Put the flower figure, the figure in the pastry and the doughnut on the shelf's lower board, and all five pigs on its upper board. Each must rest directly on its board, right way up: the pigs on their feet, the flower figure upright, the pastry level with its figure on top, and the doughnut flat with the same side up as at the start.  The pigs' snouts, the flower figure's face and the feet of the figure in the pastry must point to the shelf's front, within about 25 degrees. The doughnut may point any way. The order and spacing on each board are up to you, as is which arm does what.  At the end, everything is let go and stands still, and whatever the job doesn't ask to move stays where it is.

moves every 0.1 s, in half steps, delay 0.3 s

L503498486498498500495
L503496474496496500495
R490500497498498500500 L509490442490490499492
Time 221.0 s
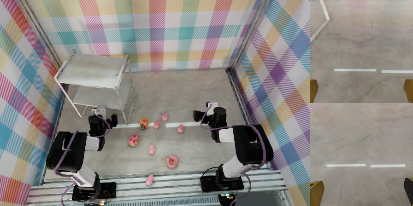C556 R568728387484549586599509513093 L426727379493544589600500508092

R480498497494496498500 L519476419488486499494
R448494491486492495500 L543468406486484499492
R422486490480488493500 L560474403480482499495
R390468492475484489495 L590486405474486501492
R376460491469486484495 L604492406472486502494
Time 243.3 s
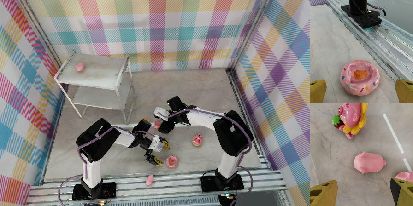C556 R505731366444582516529501596061 L512731320585531458456497410081

R504502498 L551526489506494498500
R502502498 L544526497506492498500
L534522506506490498500
L526516509508490498500
L519508511508490496500
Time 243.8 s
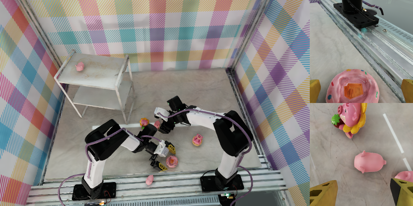C556 R505731366445582516529501596061 L520736314583531454453496412088

L515504513508492496500
L511504511506492498494
L508504508506494498494
L508502508506494498500
L508500508506494498500
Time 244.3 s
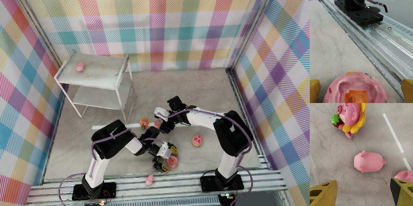C556 R505731366445582516529501596061 L522739314584531456454496411085

L508500508506494500500
L506500508506494500500
L506500506504494500494
L504498504504496500494
L500500502502498500490
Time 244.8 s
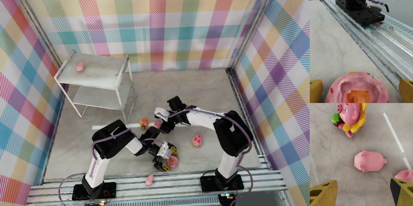C556 R506731366445582516529501596061 L523739315585532457455497411082

L498500500500500500493
L498498500500500500480
L498498500500500500483
L500498500500500500491
L498498500500500500491
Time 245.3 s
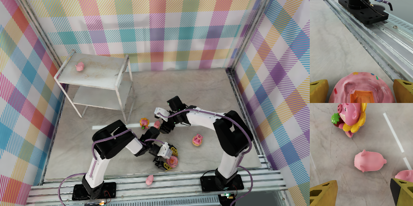C556 R506731366445582516529501596061 L523739315585532459457499410062

L498486500500500500491
L496472500
L477442511500490500490
L459412520502482500490
L424396542502466500490
L394400564502450502490
L371422577498438504490
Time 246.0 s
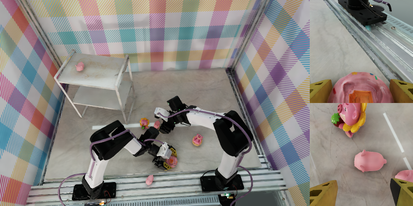C556 R506731366445582516529501596061 L519732316587533463461500408062

L363438578494432506490
L365442582492430504490
L367440587492428502490
L369436587492426500490
L369438585490424499490
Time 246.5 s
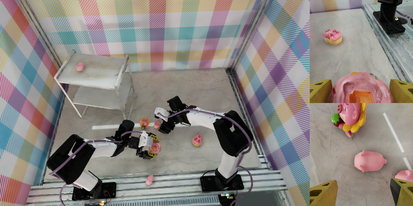C556 R506731366445582516529501596061 L496716330595532500499503400062

L365442578488422497490
L361444578488420497490
L357442578488420497490
L355436580490420497490
L353422584496420498490
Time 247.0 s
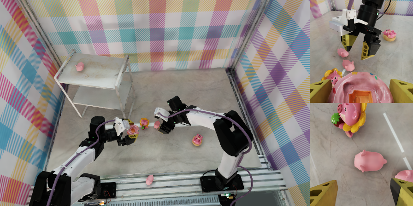C556 R506731366445582516529501596061 L465702349580530552554502416062

L351412586500420500490
L353412584502422500490
L353414582504422500490
L369434579502432500490
L382450571502438500490
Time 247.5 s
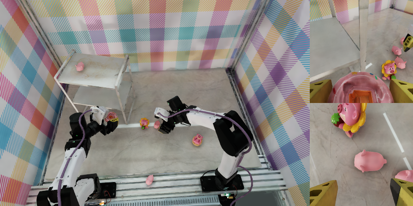C556 R506731366445582516529501596061 L438691365545532583588499452062

L414474561504456500490
L439488555508468502490
L463506550512480505490
L475516549518486505490
L484514535518490505490
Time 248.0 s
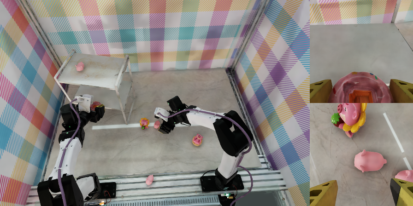C556 R506731366445582516529501596061 L422693375521539590598496479062

L489506525518494505490
L491486520518494505490
L491484514512496505490
L493484510510496503490
L493486510508496502490
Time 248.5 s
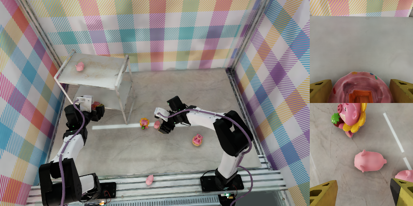C556 R506731366445582516529501596061 L420699379517535592598498483062

L493486510508496502490
L493484510508496502490
L496486508506498502490
L496486506506498502490
L498488504
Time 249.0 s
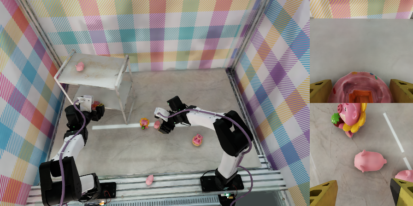C556 R506731366445582516529501596061 L420699380516534593599498484062

L500490504
L500492502
L500496500
L500496500
hold
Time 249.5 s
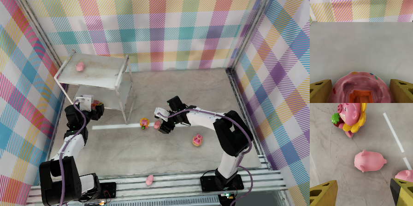C556 R506732366445582516529501596061 L419698380515532594599499485062

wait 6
R498494502498500498500 L501498514
R496490504496500496500 L504498528
R487482511495500486500 L507496550
R479474523493502478500 L508490569
R477478525493502476500 L508488575
R489494515491502473500 L506490574
R498532506489504473500 L506490574
R496560504488504473500 L504492574
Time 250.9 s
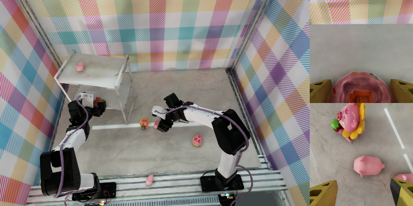C556 R501728369452586514528501596061 L422699390516534593599499483062

R492570506491504477500 L502494562
R487564509495504484500 L501496548
R487540513500504492500 L498496530
R485522517 L499494518
R481512521506504500500 L497494512
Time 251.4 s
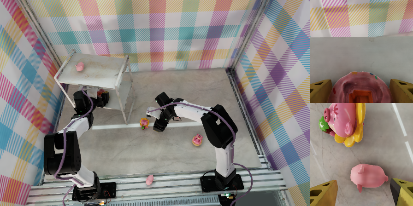C556 R500739368464593507529503596061 L423699401516533593599500483062

R479510525506504502500 L497496512
R481508523506504502500 L499494510
R483504521506502502500 L499494510
R487504519 L499494510
R489504517 L497494510
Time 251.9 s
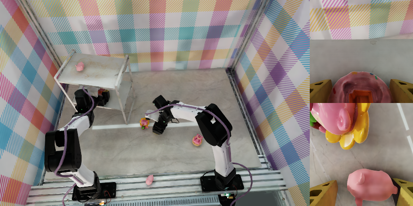C556 R500742368467594507530503595061 L423699402515533593599500484062

R489504517504502502495 L497496510502500500514
R489504517504502502495 L498498508500500500511
R491504516504502502467 L500498504500500500509
R495502510502502500470 L500504500
R500502502500500500483 L497508484
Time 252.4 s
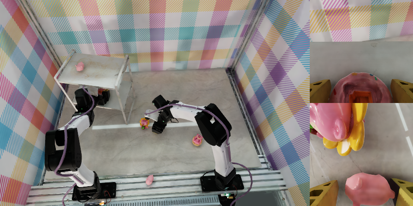C556 R498742370466594509530502595050 L423697403515532594599500484073

R500504498498500500487 L496510470
R502490496498500500488 L491508445
R502476494498498500488 L491508419
R507458474498494498490 L488494401
R515442453498490496490 L490486397
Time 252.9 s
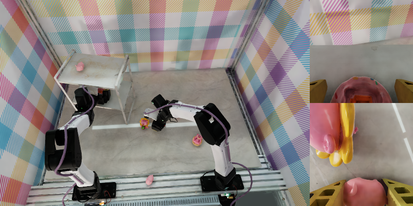C556 R498742371466593510531501595039 L423699401515533593599500485073

R523446415498482496490 L524486391504504498500
R532450388500476496490 L557494385504506498500
R535460386502476498490 L593498375506508496500
R528470401502478500490 L613496372508504496500
R512464439504488504490 L615502374506502496500
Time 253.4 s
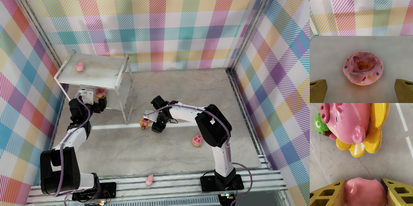C556 R500739359467594505524503597039 L426692382514525596599501485073

R496452470506496508490 L607514378500498496500
R489452477507500510490 L593534387492498500500
R492460469506502508490 L582554393486498503500
R494472460506502506490 L574572398479498509500
R497482456506502506490 L574580400477500513500
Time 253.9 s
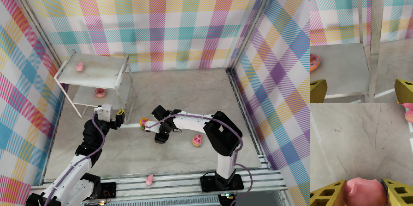C556 R501738349468595502518504598039 L455684360529511595596500471073

R500502472506502506490 L576584402477502517500
R499514488506504508490 L577584406479502517500
R498512502508504508490 L583584413483500519500
R498512506508502508490 L589574417487498517500
R498506504506502506490 L598546425494494508500
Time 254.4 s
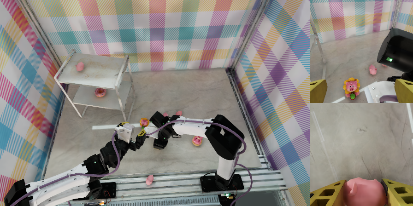C556 R500741341468595502518504598039 L483693334546521586588498453073

L608522434498490496500
R504500498 L619516449503486490500
R506500496 L627522457503486490500
R508500496 L627536487502484492505
R506498496 L628544509502484492505
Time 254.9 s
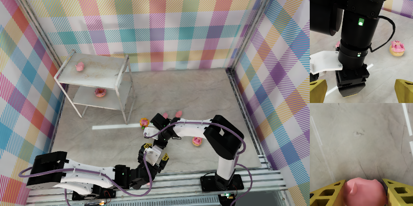C556 R499742342465593505519502598039 L511706316549530582585505447073

R504494498 L617556549500486494500
R504496498 L610568576500486498500
R504496498 L592572605498488502500
R504494498 L588576609498496506500
R504494498 L569570592496502508500
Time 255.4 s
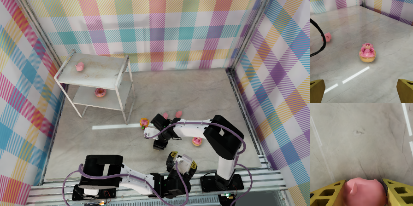C556 R499742342465593505519502598039 L539718321543528586589500455078

R504496498 L556566577495506510500
R504496498 L537552550497508510500
R502496498 L524542533497508510500
R502496498 L511532517497508512500
R502496500 L504524508497508512500
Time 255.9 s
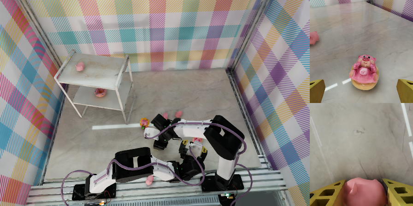C556 R499742342464593505519502598039 L551728338540529587591498459078

R502496500 L500520504499506512500
R500496500 L496522504499506512500
R500496500 L496522506499504512500
R498496502 L496522506499504512500
R498496502 L494522506497504510500
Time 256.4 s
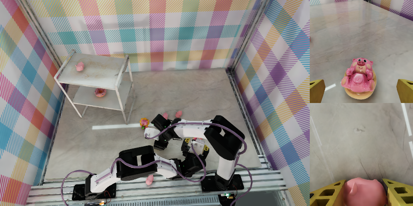C556 R500742342465594505519502598039 L553729339541529586590498457078

R498498502 L494518504498502508500
R498498502 L496512500500502506500
R498498502 L494512498500500506500
R498498502 L494510498
R498498502 L494508498
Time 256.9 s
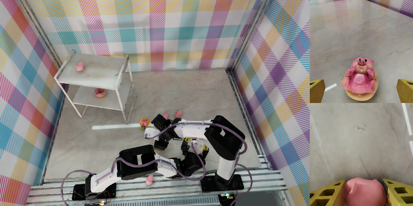C556 R500742342465594505519502598039 L553730340542530586590500456078

R498498502 L494508498
L496506498
R498498502 L496506498
R498498502 L496504498
L496502498
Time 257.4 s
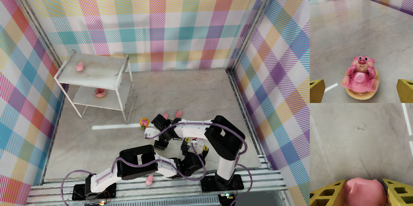C556 R500742342465594505519502598039 L553731340542531585590502456078

L496502500
hold
hold
hold
hold
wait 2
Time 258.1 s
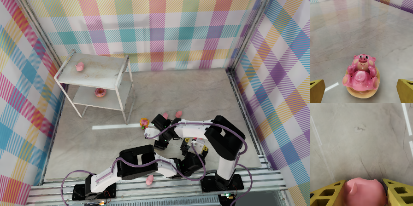C556 R500742342465594505519502598039 L553732340541532585590502456078

hold
R498498502500500500514
R498498502500500500508
R498498502500500500519
R498498502500500500512
R498484502500500500508
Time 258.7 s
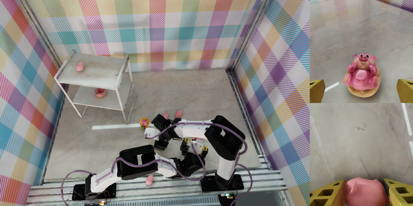C556 R500742342465594505519502598049 L552732340541532585590503456078

R500470502
R502442500
R508420496
R516412501498502498500
R528416504498506498500
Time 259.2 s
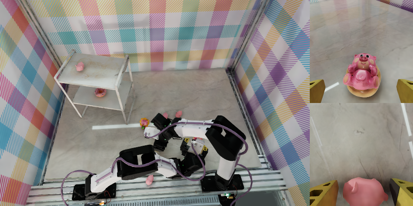C556 R499738342464593506519501598060 L552732340541532585590503456078

R561438527496522498500
R591458555494538500500
R623470583496558504500
R639476592499568510500
R654482575501572510500
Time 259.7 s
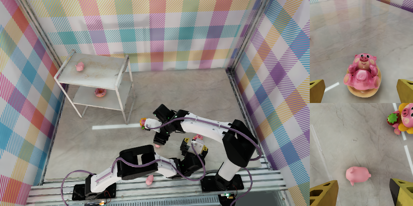C556 R506719350461591514531499595060 L552732340541532586590503456078

R661488561501572512500
R661486549505572512500 L506502506500506500500
R664486543509572513500 L509508511498512500500
R667486530511572511500 L519516521498524500500
R667486522513570511500 L530522534498534498500
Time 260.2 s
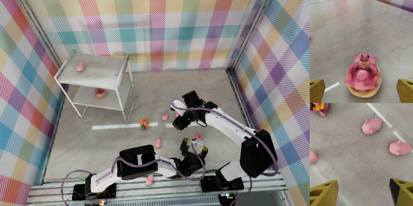C556 R539712366466587536573500568060 L552732340541532586590503456078

R666486505514568509500 L536524532500536496500
R663488495516564507500 L537520522500536496500
R635494486514552505500 L540514506500530496500
R611498484512542505500 L540508502500524494500
R571504490508528504500 L540506502502520494500
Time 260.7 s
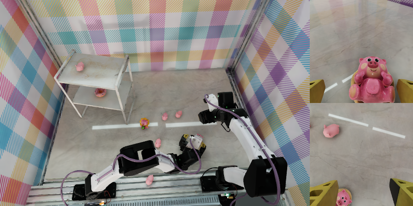C556 R574706367486581557597499525060 L553737348549534580585503447078

R544508497506516506500 L540502506502516492500
R518512501504506506500 L536490508502514492500
R506512504502502506500 L530490504502512494500
R498512506 L526490501502510494500
R496512508 L526490501502510494500
